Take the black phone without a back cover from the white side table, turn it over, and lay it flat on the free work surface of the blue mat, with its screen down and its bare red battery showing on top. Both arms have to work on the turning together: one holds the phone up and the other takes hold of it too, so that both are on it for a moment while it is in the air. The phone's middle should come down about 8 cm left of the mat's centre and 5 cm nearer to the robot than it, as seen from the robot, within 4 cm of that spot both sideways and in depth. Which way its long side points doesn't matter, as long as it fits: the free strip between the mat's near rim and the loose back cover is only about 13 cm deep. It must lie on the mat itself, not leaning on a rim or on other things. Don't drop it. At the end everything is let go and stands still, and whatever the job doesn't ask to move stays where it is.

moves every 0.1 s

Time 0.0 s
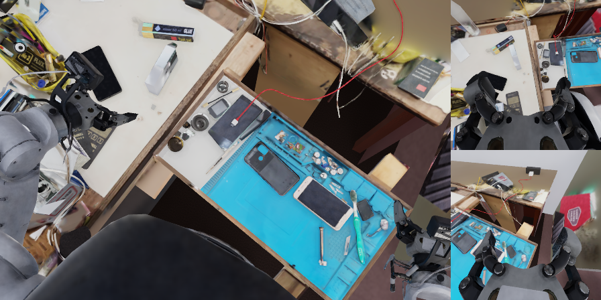C576 R610707270524528593597500475121e539699157 L445699329557556560571503430120e394689219

L494503507497495500500
L487506514495491501500
L483507520494487501500
L481508523493485501500
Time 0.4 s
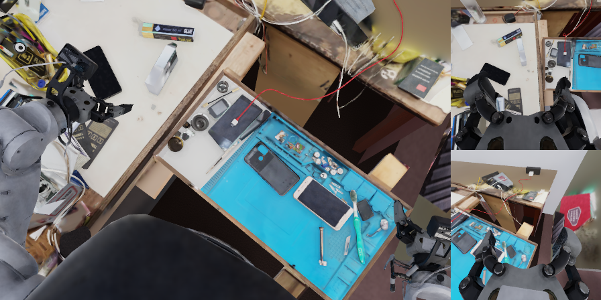C576 R610707270524528593597500475121e539699157 L439702334547562563581498441120e395691223

L482508523492485500493
L482508523492484500493
L483509522492484501493e498502525
L485510522492484501500e494500527
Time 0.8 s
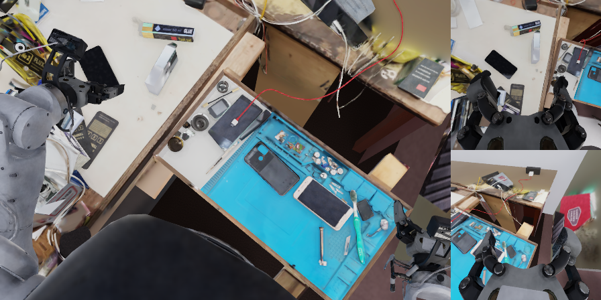C576 R610707270524528593597500475121e539699157 L431706343531570564593493463113e397693232

L485511520492485501500
L486511519491485500500
L487511518491484501495
L488510518492484501495e493495529
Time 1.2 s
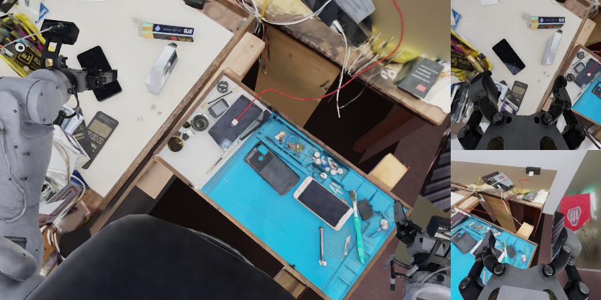C576 R610707270524528593597500475121e539699157 L425712350515579560599491486109e398693243

L491511516492484500494e489492528
L489513515492485502500
L491513514492485501495
L492513514491484501500
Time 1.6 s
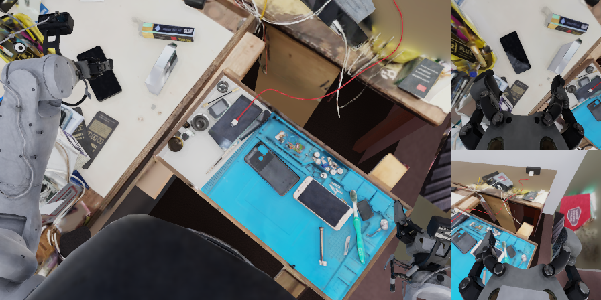C576 R610707270524528593597500475121e539699157 L420717355501586551599493511103e396690253

L493513513491484501500e491487531
L496512512492486500500e474477532
L495507507495491502500
L495506506496493502495
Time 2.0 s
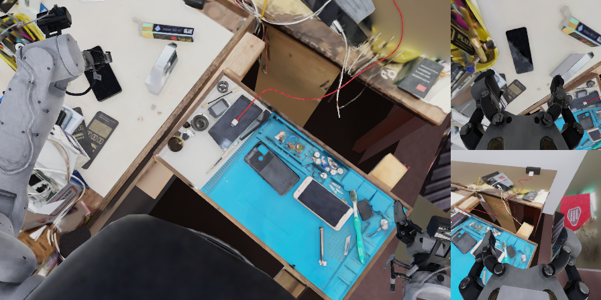C576 R610707270524528593597500475121e539699157 L418722358492591541596495529101e390684263

L497507505496492501495
L496507505496492501500
L497505504497494501500
L498502504498497501500
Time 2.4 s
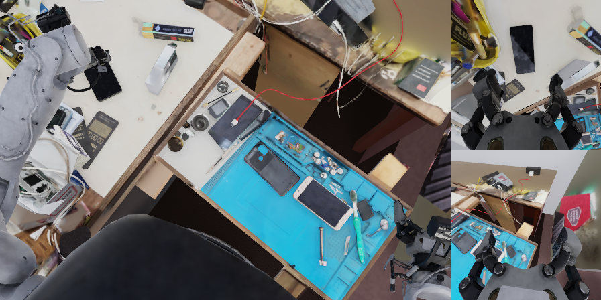C576 R610707270524528593597500475121e539699157 L417725359488593536592498538098e387680269

L499502503498497501500
L499503503498495500500
L499503503498495501500
L499503503498495501500
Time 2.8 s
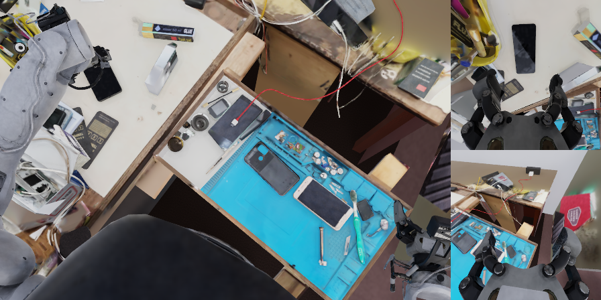C576 R610707270524528593597500475121e539699157 L416727360485594532590500544098e386677272

L499502503498497501500
L500501502
L500499502
L500498501
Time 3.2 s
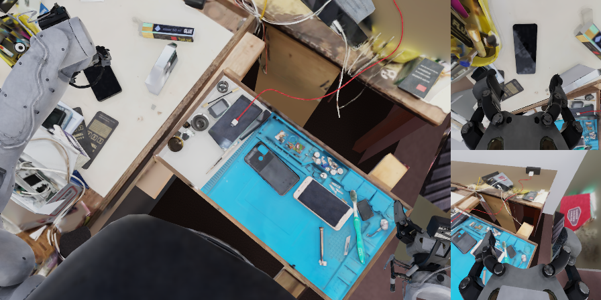C576 R610707270524528593597500475121e539699157 L416727360484594530589500545098e387676274

L500498501
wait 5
L500513499495500498500
L501527499491500495500
L501536498488499493495
L500537498487499493495
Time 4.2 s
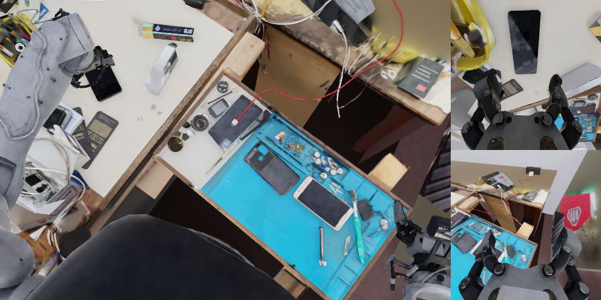C576 R610707270524528593597500475121e539699157 L416738360491598518589500545095e391677276

L500526499491499495500
L501523500491499495500
L501525500490500495500e512492518
L501522499491500496500e510490517
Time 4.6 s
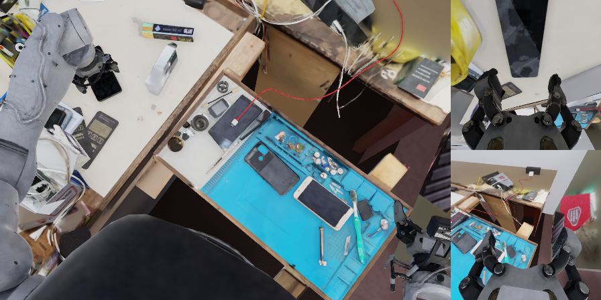C576 R610707270524528593597500475121e539699157 L417748359499600504589499546093e397677281

L497518500495500499500
L499515501
L501514499498500499500
L502512499
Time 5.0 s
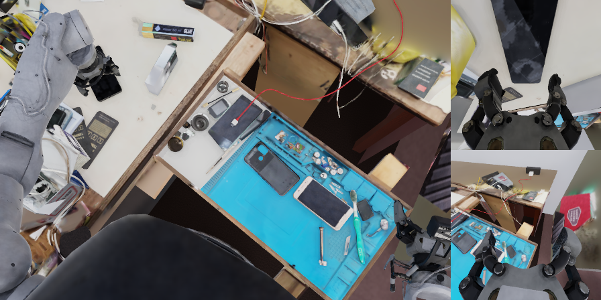C576 R610707270524528593597500475121e539699157 L416753360500600501589500546093e400675284

L501509500
L502508499e499497502
L501507500e497496502
L497506500
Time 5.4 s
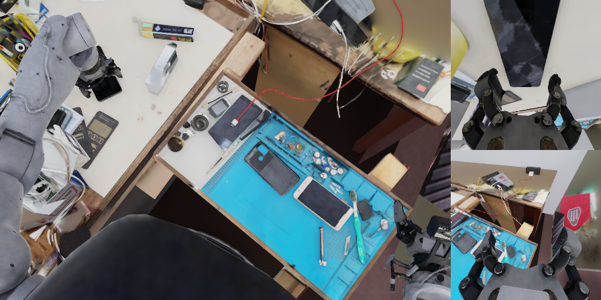C576 R610707270524528593597500475121e539699157 L417756359500600500589500546093e400675284

L499506500
L500506500
L501505499
L501502499500501500460
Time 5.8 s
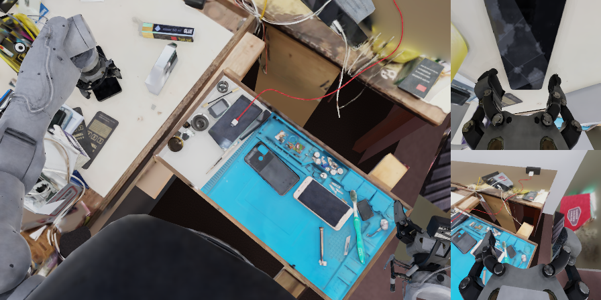C576 R610707270524528593597500475121e539699157 L416758360500600500589500546087e401675285

L502501500500501500460
L501501500500500500460
L501501499500500500460
L501501499500500500460
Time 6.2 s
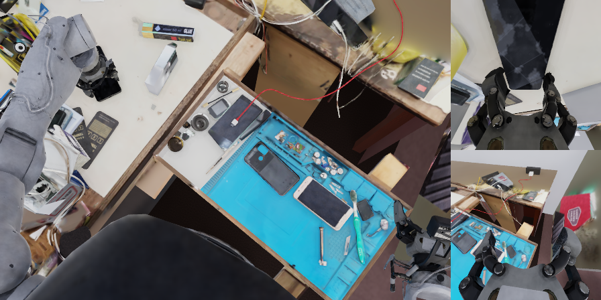C576 R610707270524528593597500475121e539699157 L417758360500600500589500546072e401675285

L501501499500500500460
hold
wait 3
L499495499
L499489499
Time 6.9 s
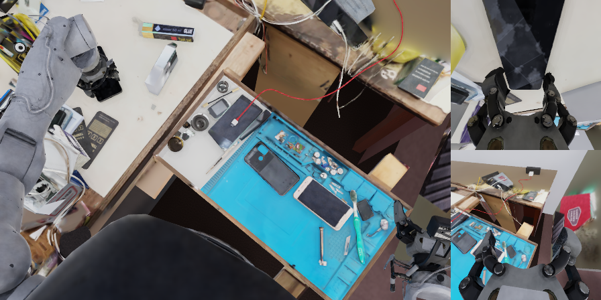C576 R610707270524528593597500475121e539699157 L417756359500600500589500546072e400675284

L499482500
L500478500
L500486500
L499495501
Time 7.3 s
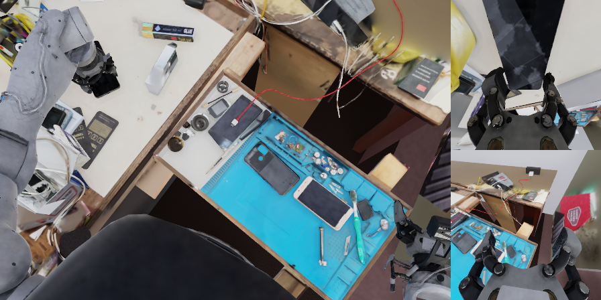C576 R610707270524528593597500475121e539699157 L417750360500600501589500546072e397674284

hold
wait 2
R493499501500498502500 L501489498500502498490
R486499502500496504500 L503477496501504496490
R479498502499494505500 L507472495504507491490
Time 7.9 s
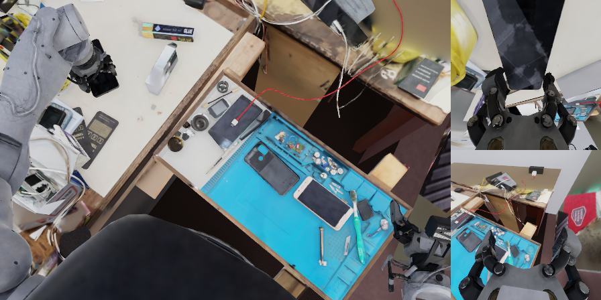C576 R607706271519529594598504479121e539699157 L419745358505600501590495542072e393673282

R476498503499492506500 L510474493505510487490
R471496504499491507500 L512476489506511486490e469492483
R469497504498490507500 L513476487506511486490e468489483
R467496504499489507495 L513479483506512488490
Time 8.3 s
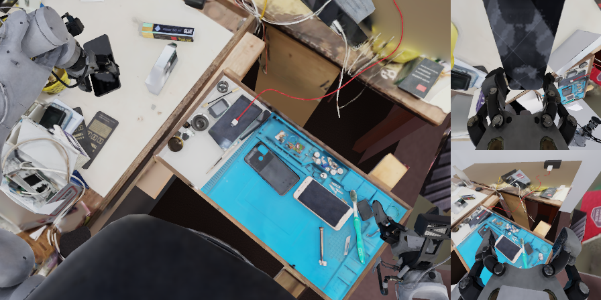C576 R595705272504531595599514491120e540698156 L425734354526596507593473527072e382671276

R468497504499490508495 L518480481505512487490
R469498505498490508494 L521481479505512486490
R469497505499490508500 L522481479506511486490e480494482
R482497503500494505500 L514490486503506492490e483489490
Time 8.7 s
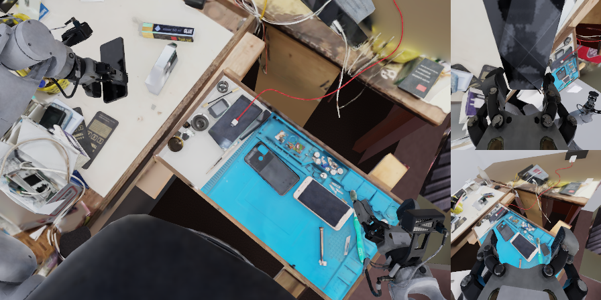C576 R583704274488532594597525504115e543697155 L434727346545589508588454510072e376671268

R483498504499494504500 L512492484503507494490
R478497505499492506500 L521488480504509489490
R482497504499493505500 L518490483503507491490
R483499504499494505500 L518492484503506492490e491496491
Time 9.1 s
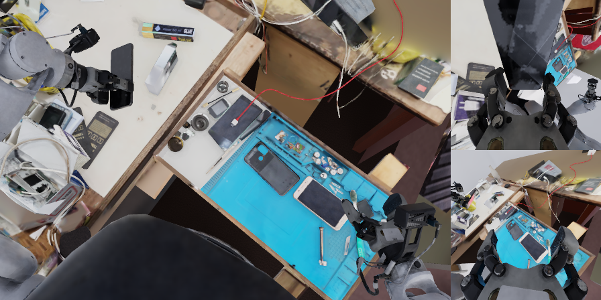C576 R576703275478532592594531512114e545697155 L439724340554584507584445501072e374670264

R479499505499492506500 L524489480504509489490e491495489
R482499505499493505500 L518493481503508491490
R484499504499494505495 L519493481503507491490
R480499505499493506495 L525490479504508489490
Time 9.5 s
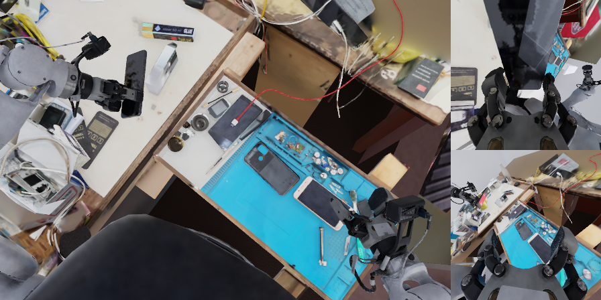C576 R568702277465530589589540521112e548697157 L449719332567574504574433487072e371670260

R483499505499494505500 L523491480503507490490
R483499505499493505500 L523493481503507491490e498501492
R481499505499492506500 L526492478504508489490e498501492
R483499505499493506500 L523494478503508491490
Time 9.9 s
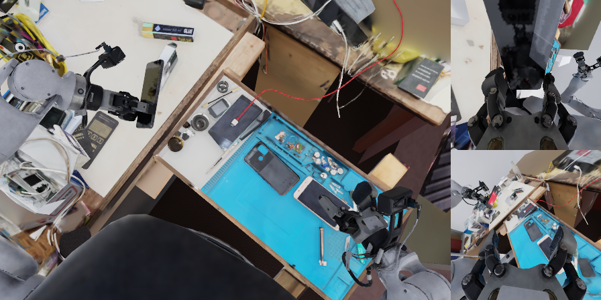C576 R560702279454528584583548530110e551697159 L458716324577564499562425476072e371672256

R484499505499494506500 L524495479503507491490
R482499506499493506500 L527493478504508489490
R483500505500493505500 L525494478503508490490
R484499505500493505494 L525495478503508490490
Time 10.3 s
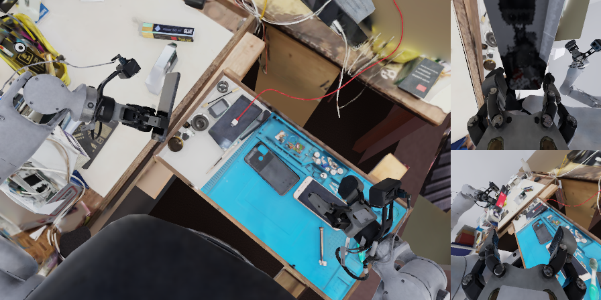C576 R553701281444524579575554537109e553697162 L467714316584553493548419466072e374676253

R482500506499493506494 L528494477504508489490
R484499506499493505500 L526494480503507490490
R484499506499493506500 L526494481503508490490
R483499507499493506500 L529493480504509488490
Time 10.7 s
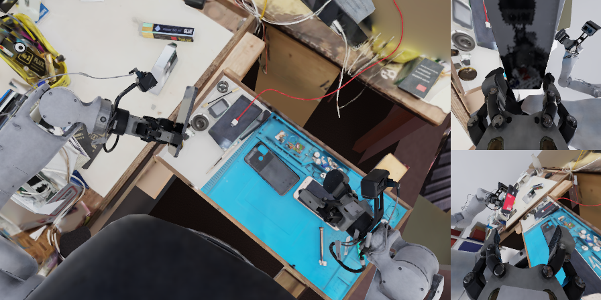C576 R546701283435520573567561543105e555697167 L477713307590541486532415458072e377680251

R485500506499494505500 L526494483504507490490
R484499506499493506500 L526494483504507490490
R482499507499492507500e512497513 L530493481504509488490
R484499507500493505500e513496510 L526495484503507489490
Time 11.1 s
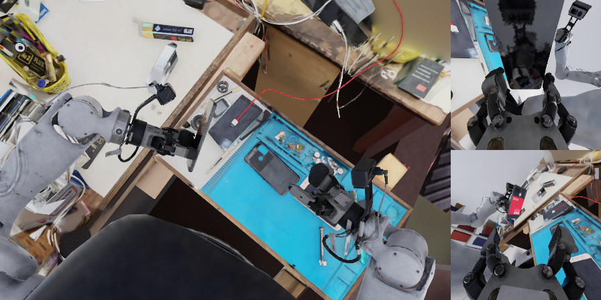C576 R540700285426514566556567548105e557697171 L488712299593529477515414451072e383684251

R485500506499493505495 L526495485504507489490
R483499507499492507495 L529495483505509488490
R486500507500494505500 L524495486503507490490
R487500507500494504500e510496513 L523496488503507490490
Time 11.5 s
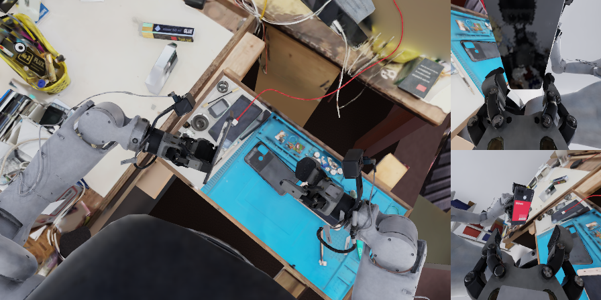C576 R534700287420510560547571552101e559697176 L496711292593519469499415447072e389688251

R487499506499493505500e512495513 L524496487504508490490
R489500506499494504500 L524496488504507490490
R491500505499496503500 L519496492503506491490
R492500504500496503500 L516497493502505493490
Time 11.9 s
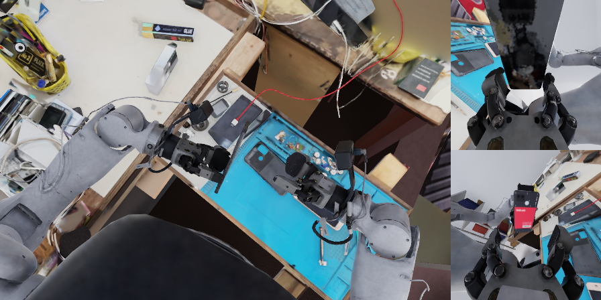C576 R530700289415505553539574555101e562696181 L503711287592509461483419444072e397691253

R493500504500497503500e510495507 L514497495502504494490
R494500504500498502500e512494505 L511497496502503495490
R497502501499498501500 L509496498502503496490e505499509
R497500501499498501500 L508496499502502496490e504499509
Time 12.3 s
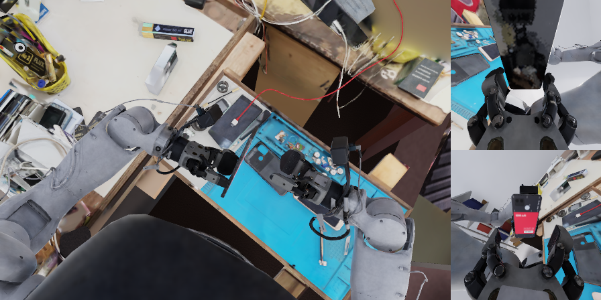C576 R527700290413502550534576556101e565694183 L508711284590503456475422443072e401692255

R498500502500498501500 L507497500502502497490
R497500502 L506498499501502497490
R496500502500498501500e506496504 L507496499501502496490
R496500502500498502500e508495504 L507496499501502496490
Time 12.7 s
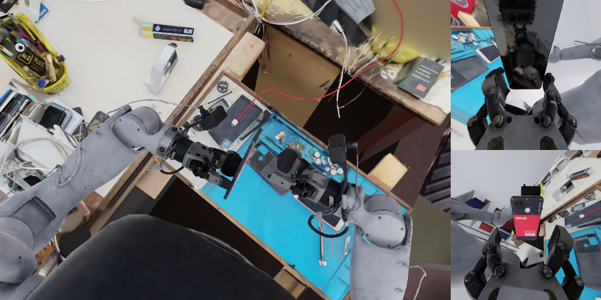C576 R526699291412500548531576557101e565694185 L509711283589501454471423443072e402692257

L506496500501501498490
L504496501
L502496502
L502496502
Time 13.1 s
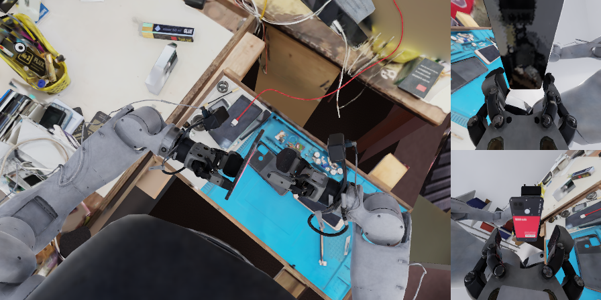C576 R526700291412500547530576557101e566693185 L510712283588501453470424443072e403692257

L502496502
L502496502
L502496501
L501498501
hold
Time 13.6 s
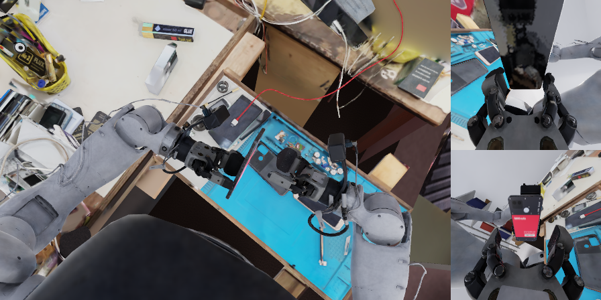C576 R526700291412500547530576557101e566693185 L511711284588500453470424442072e404692257

hold
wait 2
R491500504
R484499508
R482498507
